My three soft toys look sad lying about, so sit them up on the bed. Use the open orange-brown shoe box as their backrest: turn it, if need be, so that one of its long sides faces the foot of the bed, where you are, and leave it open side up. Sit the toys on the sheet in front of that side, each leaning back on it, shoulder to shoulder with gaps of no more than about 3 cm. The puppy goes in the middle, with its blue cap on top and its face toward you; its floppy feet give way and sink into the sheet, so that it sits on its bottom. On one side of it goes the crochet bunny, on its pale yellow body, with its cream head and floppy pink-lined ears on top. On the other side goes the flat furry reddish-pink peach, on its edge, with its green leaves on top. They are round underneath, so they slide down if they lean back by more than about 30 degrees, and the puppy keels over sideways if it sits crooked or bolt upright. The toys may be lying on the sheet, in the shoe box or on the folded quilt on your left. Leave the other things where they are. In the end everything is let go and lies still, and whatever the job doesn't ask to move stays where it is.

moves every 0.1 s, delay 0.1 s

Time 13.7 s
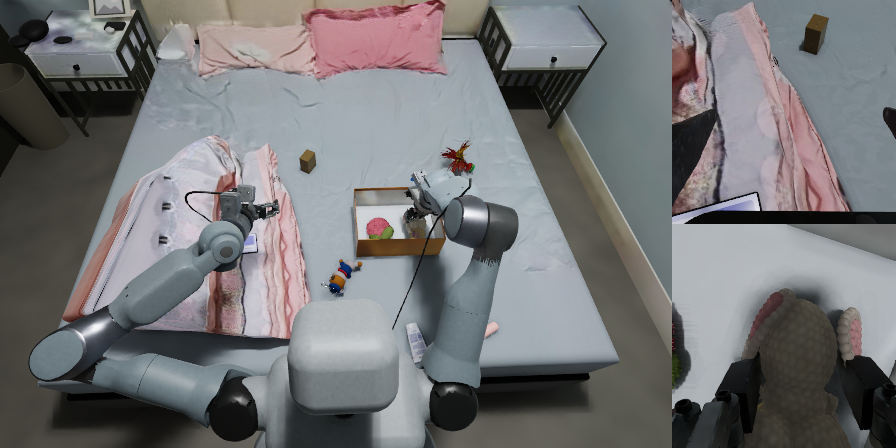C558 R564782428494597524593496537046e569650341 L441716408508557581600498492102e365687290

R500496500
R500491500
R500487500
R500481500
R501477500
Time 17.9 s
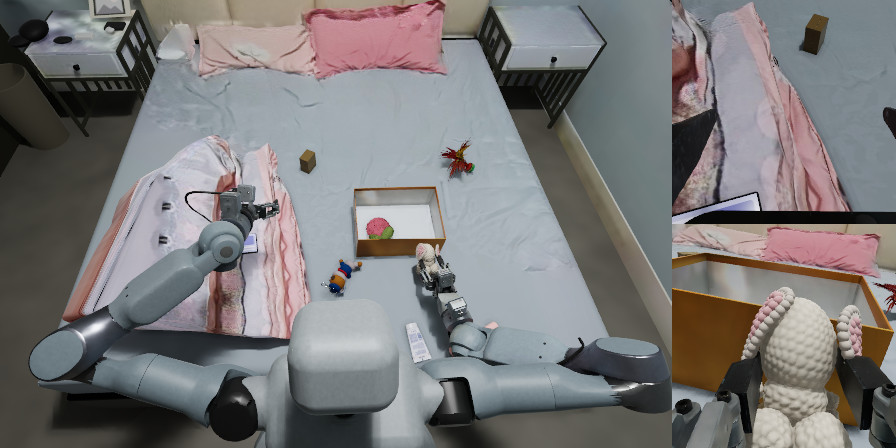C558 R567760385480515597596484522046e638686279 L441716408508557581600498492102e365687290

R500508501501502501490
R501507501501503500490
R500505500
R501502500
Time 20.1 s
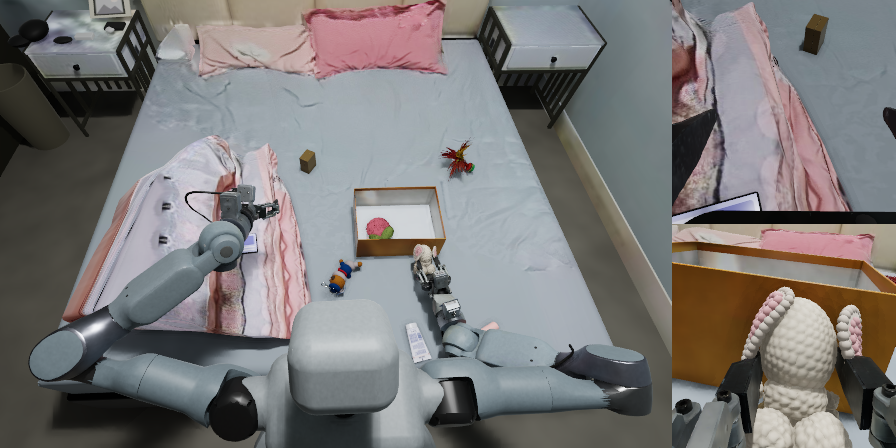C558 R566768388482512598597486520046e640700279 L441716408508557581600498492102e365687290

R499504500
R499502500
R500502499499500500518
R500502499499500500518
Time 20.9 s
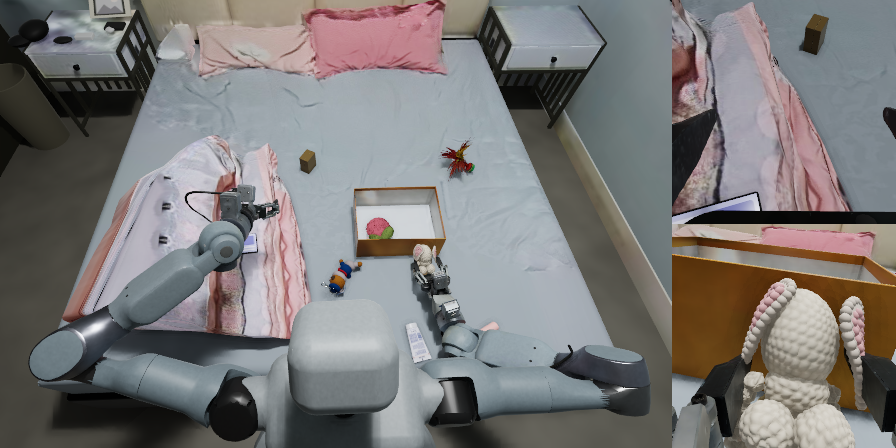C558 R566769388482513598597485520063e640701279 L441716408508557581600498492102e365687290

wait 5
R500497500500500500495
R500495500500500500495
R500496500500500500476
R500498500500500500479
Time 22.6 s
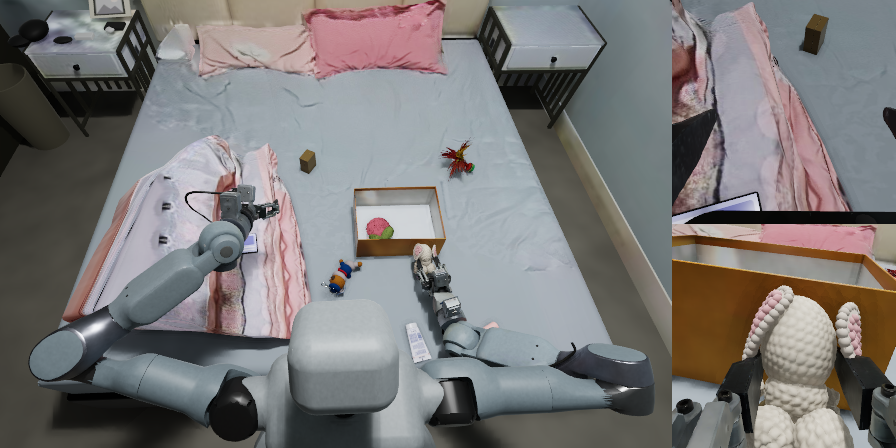C558 R566768389482516597597486520045e640698279 L441716408508557581600498492102e365687290

R499500501497500500504
hold
R499500500499499500518
R500501500499499500518
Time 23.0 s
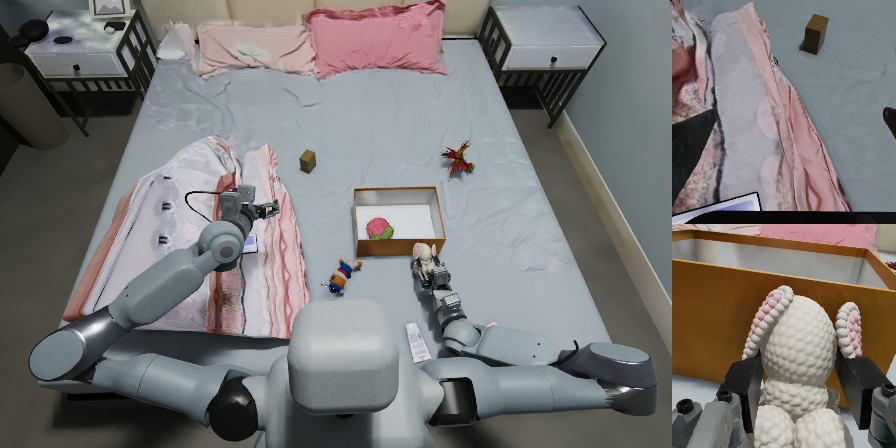C558 R566768389482519596597487521047e640696279 L441716408508557581600498492102e365687290

R500500500500500500513
hold
hold
hold
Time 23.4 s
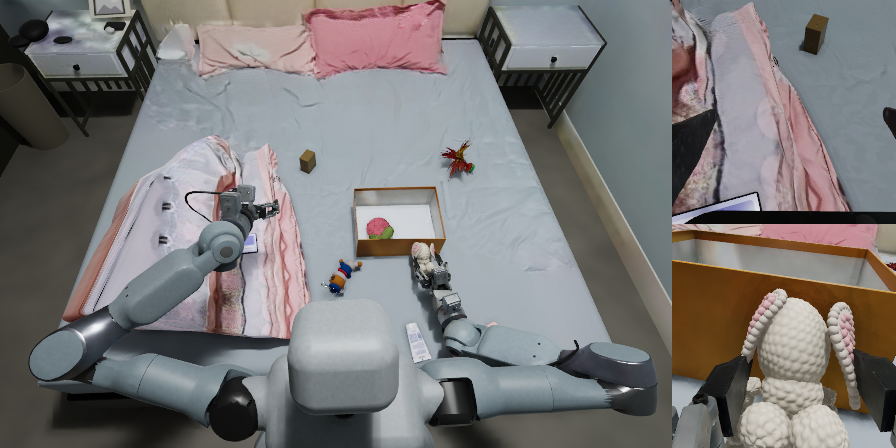C558 R566768389482519596597487521062e640695279 L441716408508557581600498492102e365687290

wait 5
R501499494
R502497488
R504491477499498500500
R505486470498496500500
R501480480494490500539
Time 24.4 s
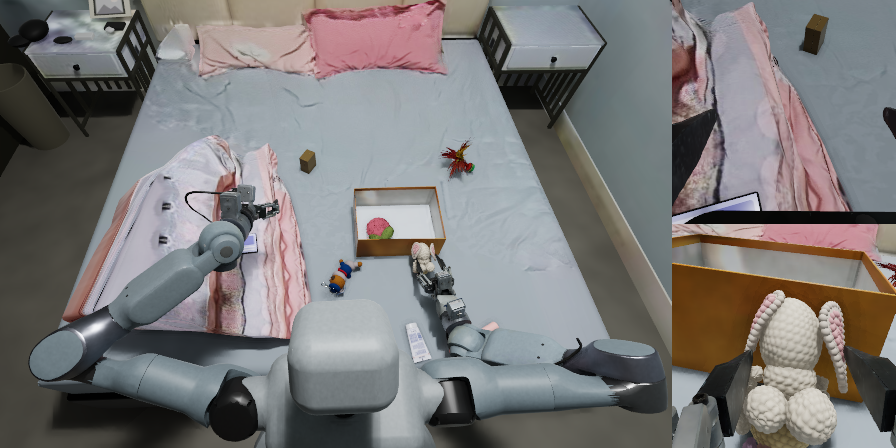C558 R568765383480520596597487523062e638685279 L441716408508557581600498492102e365687290

R495476493492485501539
R488466512491486499528e471442478
R482466524487489497510e477461470
R475467528487492497500
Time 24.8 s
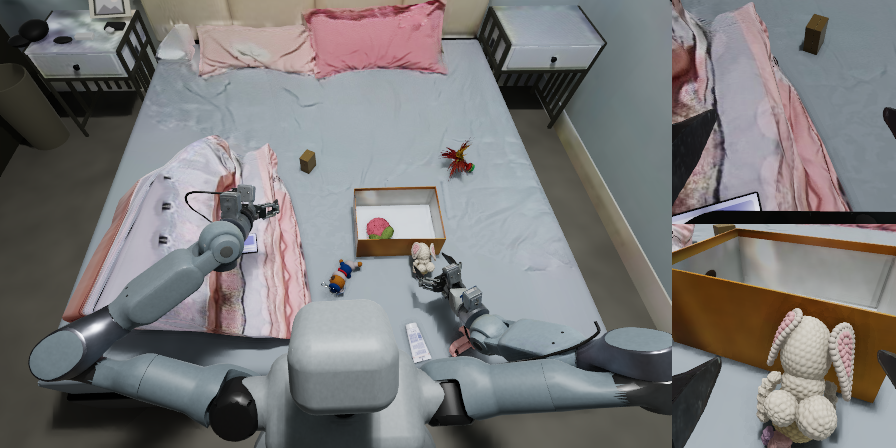C558 R564756382463538585591495542100e628659275 L441716408508557581600498492102e365687290

R473475527488495496500
R480484518492497497500
R482490521491498497500
R482498526486499497500
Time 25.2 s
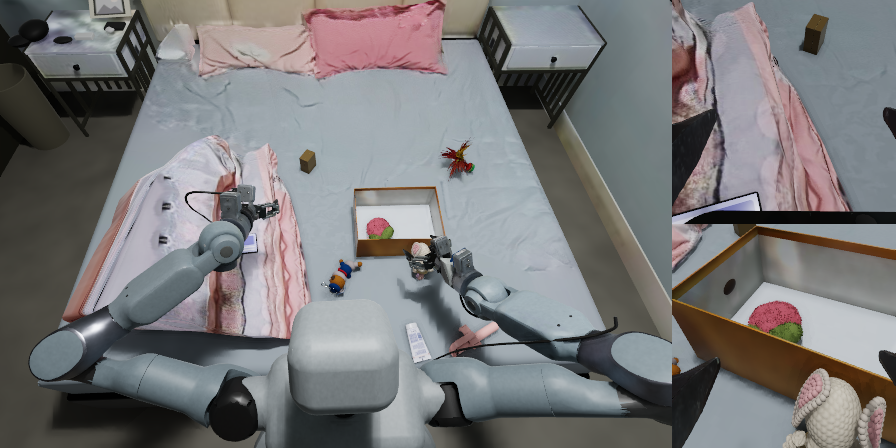C558 R556750389461552576589498546101e625655274 L441716408508557581600498492102e365687290

R486493523492499498500
R486495525492499497500
R482502527486500497500
R487496524491500497500
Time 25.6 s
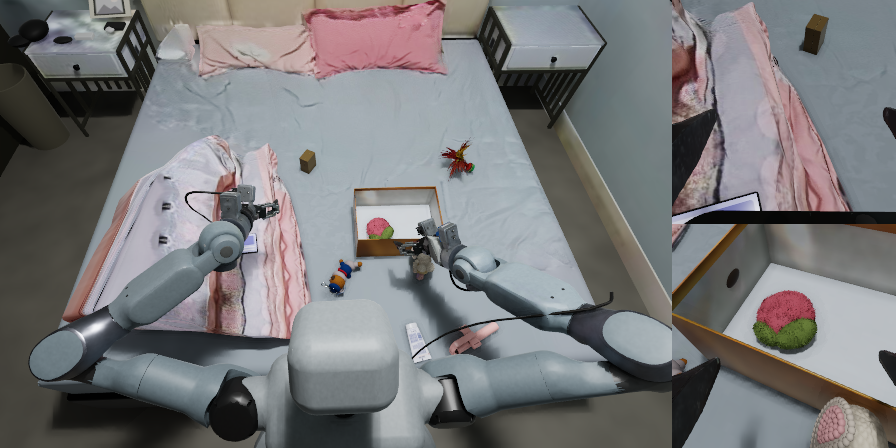C558 R549751397462566565588504547101e625656285 L441716408508557581600498492102e365687290

R487500524490500497500
R483508525485500497500
R489502523491500497500
R492509519491501497500
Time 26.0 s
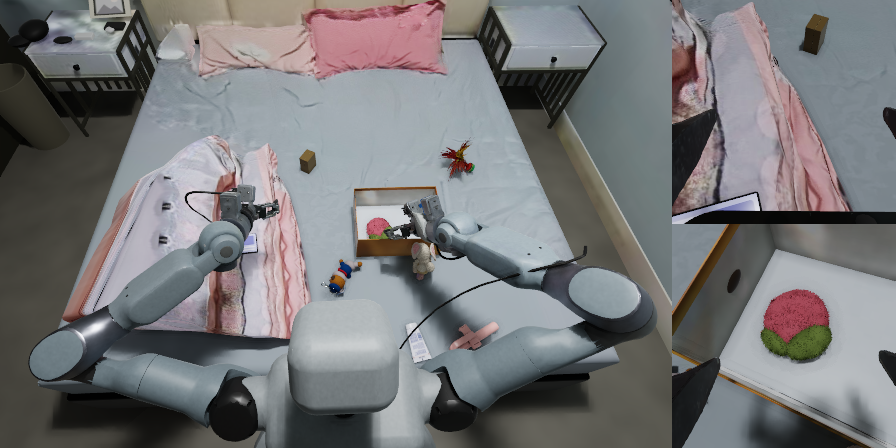C558 R543752406465578552588509546101e614649302 L441716408508557581600498492102e365687290

R490517515487501497500
R492513515490500497500
R497511512496501498500
R498513507498501499500e481495516
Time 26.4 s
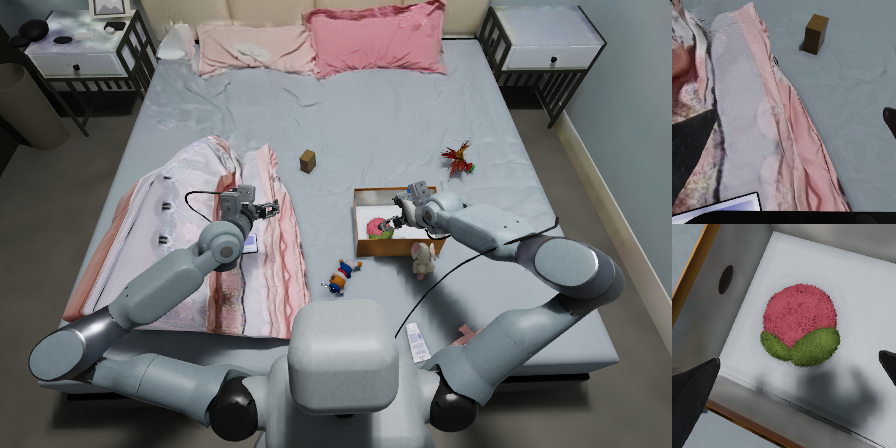C558 R539758411468586541589512543101e604646315 L441716408508557581600498492102e365687290

R498514504498500499500e480494514
R500512505498500499500
R500510504
R499508503499501500500
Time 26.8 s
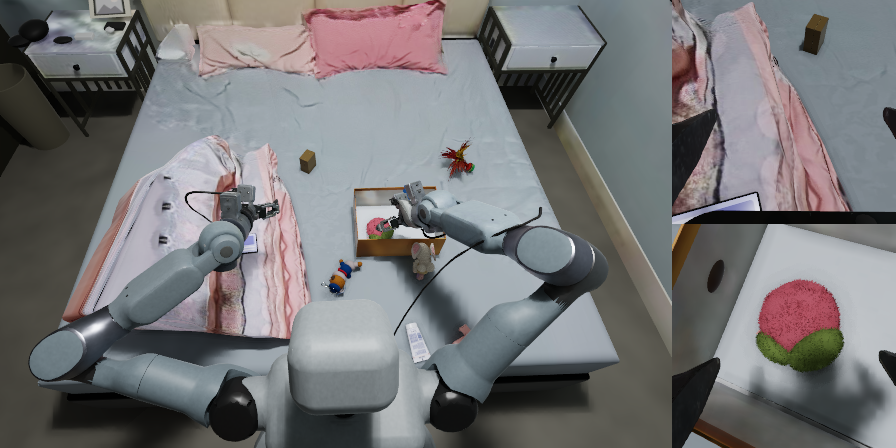C558 R538763412469587538589513543101e598644320 L441716408508557581600498492102e365687290

R498506503e487496507
R499506504499500499500e484495508
R501507503
R501505503
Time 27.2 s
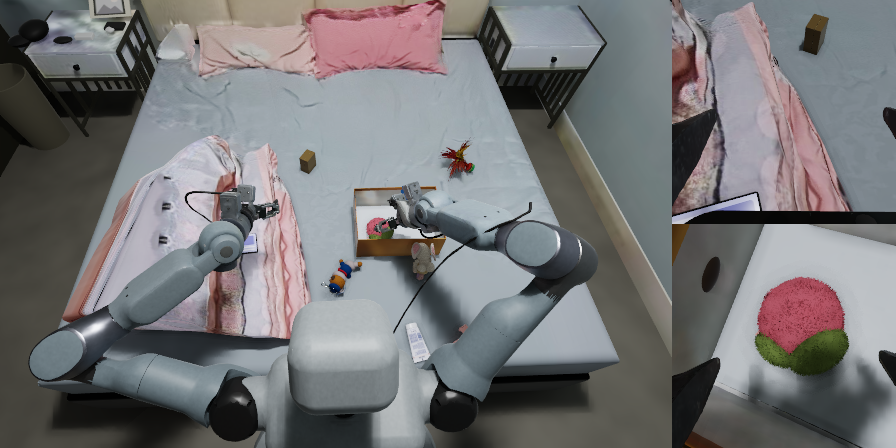C558 R537766413470588537590513542101e594644322 L441716408508557581600498492102e365687290

R500502501
Re495497501
Re495497501
R501499502
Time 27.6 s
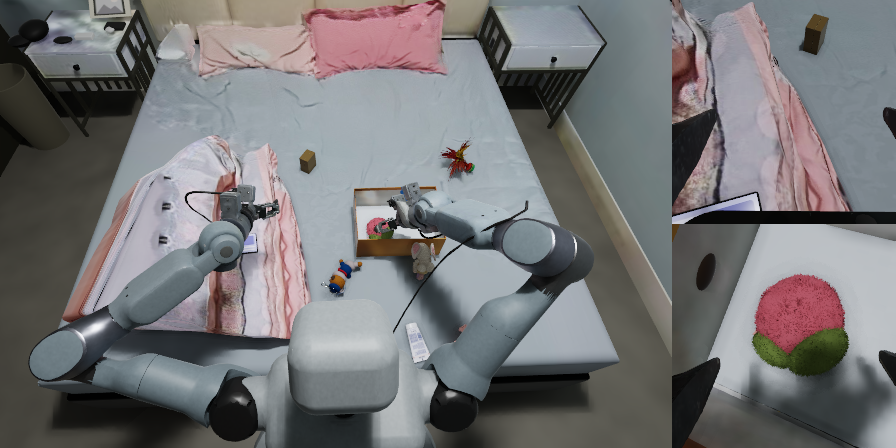C558 R537767413470588536590513542101e593644323 L441716408508557581600498492102e365687290

R501499502
hold
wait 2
R496506502500503496500
R491512504499505493500
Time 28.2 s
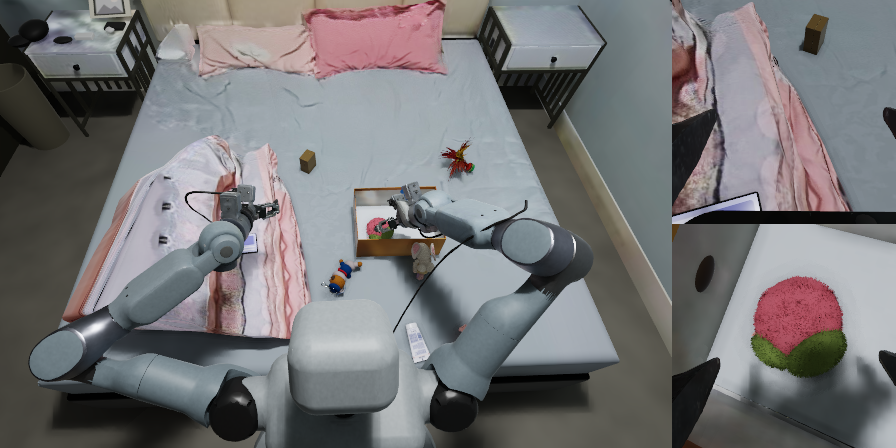C558 R538767414471588537590512541101e591643324 L441716408508557581600498492102e365687290

R488520504498507488500
R491524507499509485500
R491528510500506489500
R494530511500503494500e499527528
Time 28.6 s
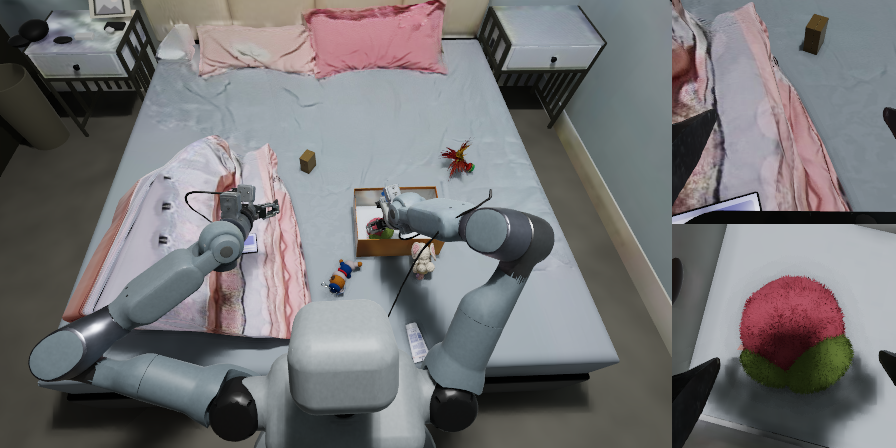C558 R534775417490592538595497530101e578643332 L441716408508557581600498492102e365687290

R499520507499502497500e518527518
R496515504
R496514507
R499511504e507513507
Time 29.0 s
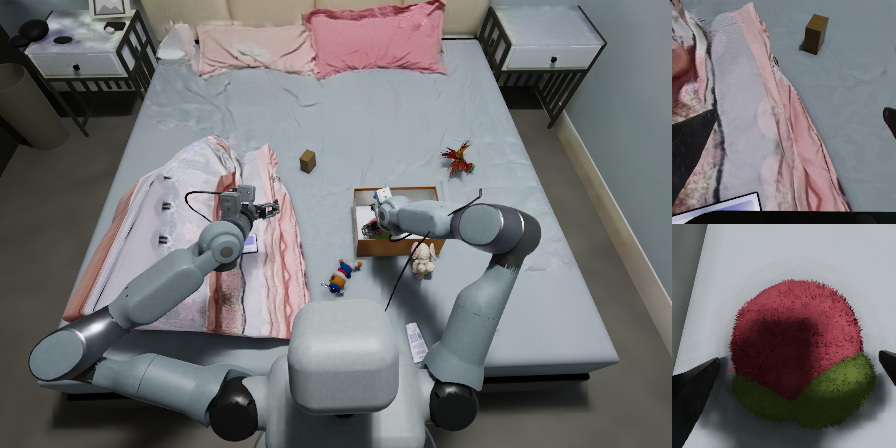C558 R533783420495592538596494528101e579651339 L441716408508557581600498492102e365687290

R499504501e508508503
R499500500500500501460
R499500499500499500460
R499500499500500500460
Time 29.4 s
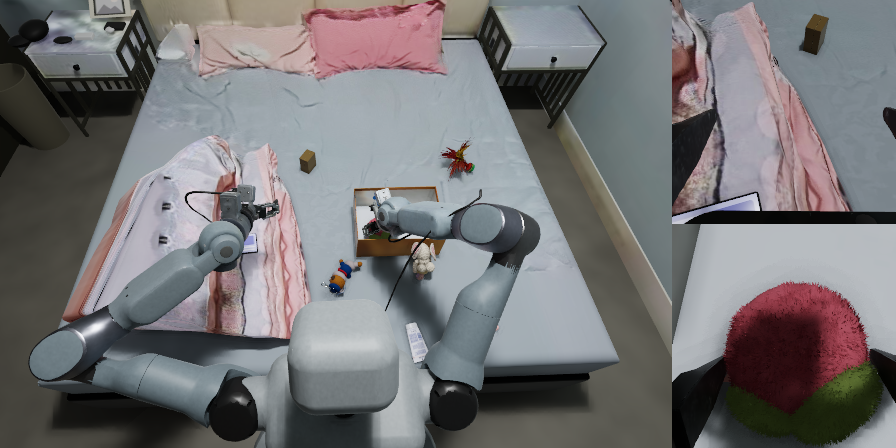C558 R533785421495592538596494528083e580654341 L441716408508557581600498492102e365687290

R499501499500500500460
R499501499500500500460
R500501499500500500460
R500500499500500500460
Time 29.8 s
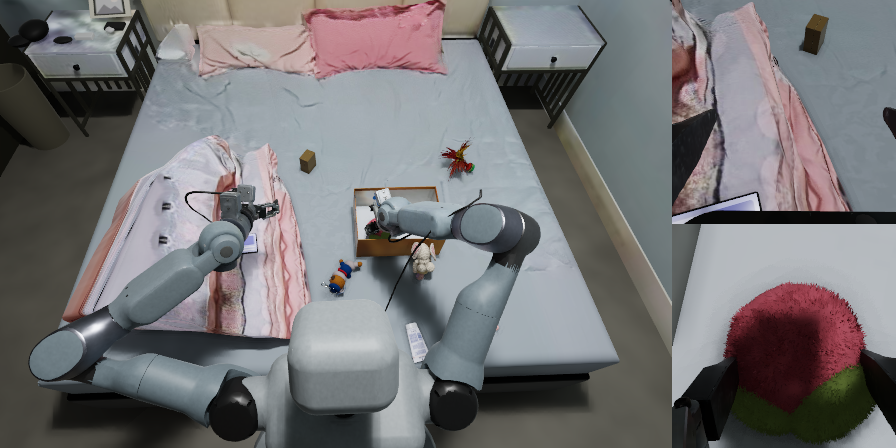C558 R533785421495592538596494528073e580654341 L441716408508557581600498492102e365687290

R500498499
R500496500
R500491500
R501487501e512500495
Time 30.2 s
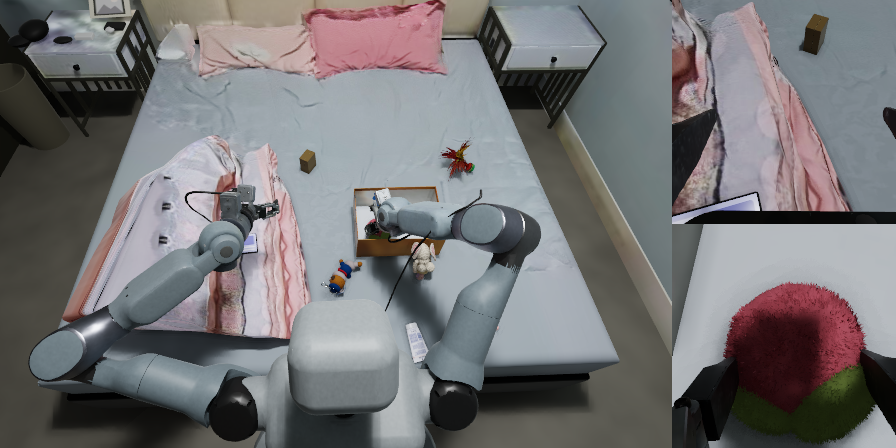C558 R533784420495592538596494528073e581653340 L441716408508557581600498492102e365687290

R501480502e515499492
R500476501
R499483501
R500493502
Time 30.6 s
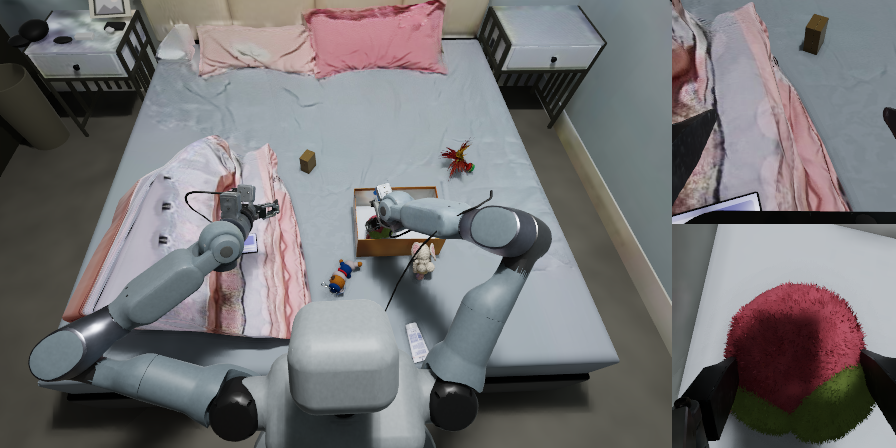C558 R533777421495592538596494528073e584652337 L441716408508557581600498492102e365687290

hold
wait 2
R501487500500499500490
R501475500500498499490
R499472503501491497490
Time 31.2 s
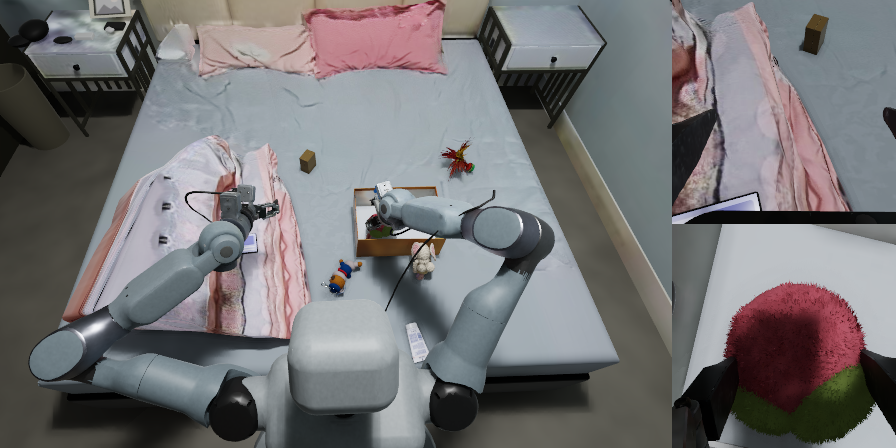C558 R533774420495593537595493529073e585650336 L441716408508557581600498492102e365687290

R498476502502484495490
R499479501502483495490
R499479500502482496490
R498480500502482496490e489482486
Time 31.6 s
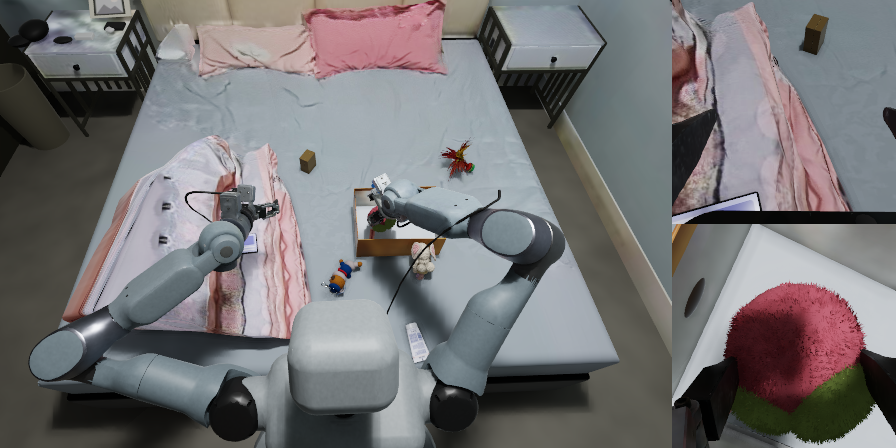C558 R533765420493592538586486549073e586646331 L441716408508557581600498492102e365687290

R499480499502482496490e483477485
R502480499503482494490
R502481497503483495490
R497482494503482496490e491484484
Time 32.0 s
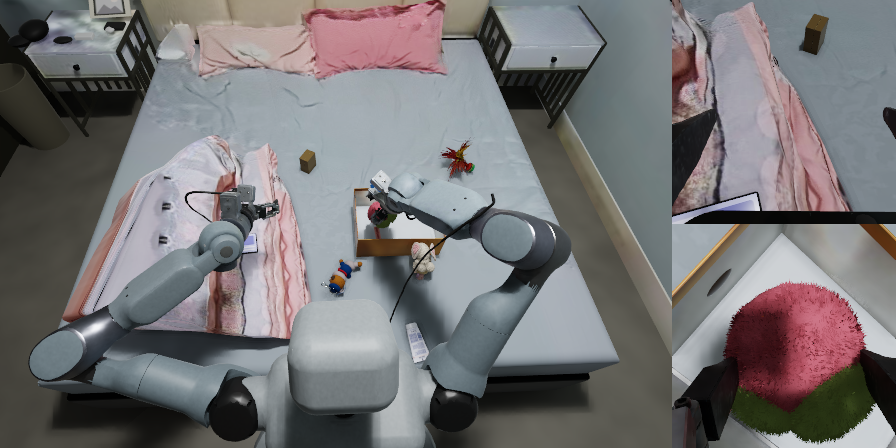C558 R533757419489592539568478570073e583640326 L441716408508557581600498492102e365687290

R497482493503482497490e485480482
R499483491503482496490
R499485490504482496490
R495487487504482496490
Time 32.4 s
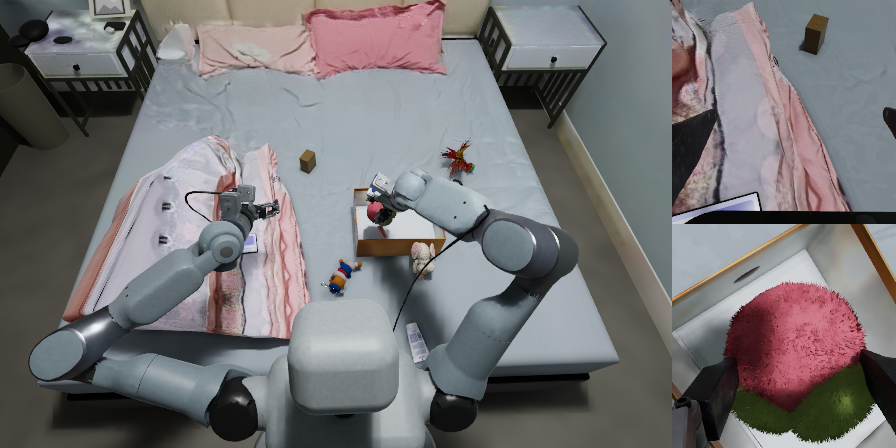C558 R531750416483590539545472584073e581635319 L441716408508557581600498492102e365687290

R495489485504482496490e499490483
R495490484504482497490e501491482
R496492483504482496490
R496494481505482496490
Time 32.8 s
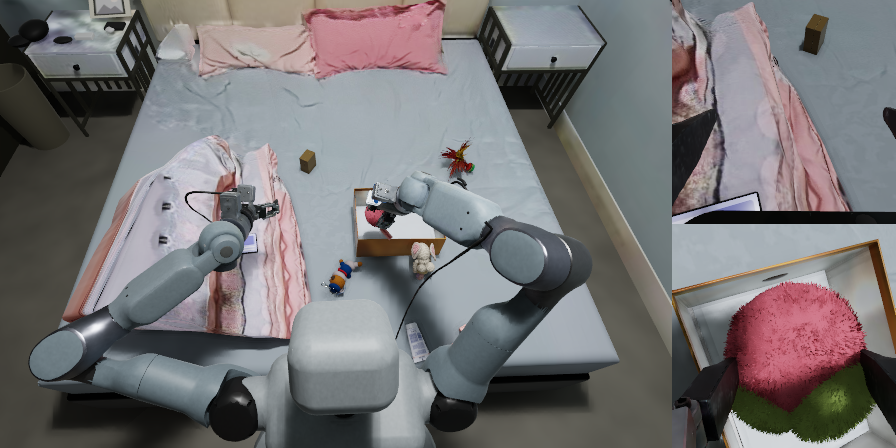C558 R529746411478589540520464591073e582631313 L441716408508557581600498492102e365687290

R496495481505482497490
R497496480505482497490
R498497480505483496490
R499498479505483496490
